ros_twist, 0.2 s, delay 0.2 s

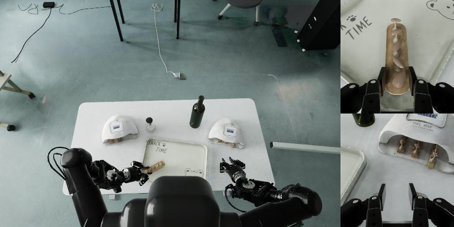R 339 -309 74, 72 13 -68, 18 -98 0, 39. L 278 129 49, 32 -62 -72, -88 -47 2, 35. Camera 13 0 1235, 47 1 -88, 2 -100 0

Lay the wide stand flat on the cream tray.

right_twist: {linear: {x: 0.000, y: 0.000, z: 0.000}, angular: {x: 0.00, y: 0.00, z: 0.00}}
right_gripper: {position: 0.040}
left_twist: {linear: {x: -0.037, y: -0.125, z: -0.003}, angular: {x: 0.01, y: 0.00, z: -0.80}}
left_gripper: {position: 0.023}
